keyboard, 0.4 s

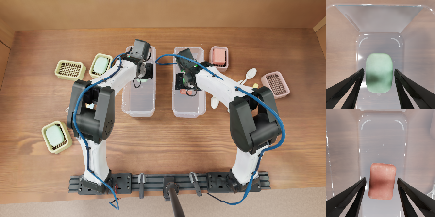R 111 748 354, 2 95 31, 100 -1 -4, 67. L -99 757 417, 0 92 40, 100 0 0, 65. Camera 786, 0 95 30, 100 0 0

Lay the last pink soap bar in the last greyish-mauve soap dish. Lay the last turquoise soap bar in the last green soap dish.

R> f3 w1 x1 L> f4 x1
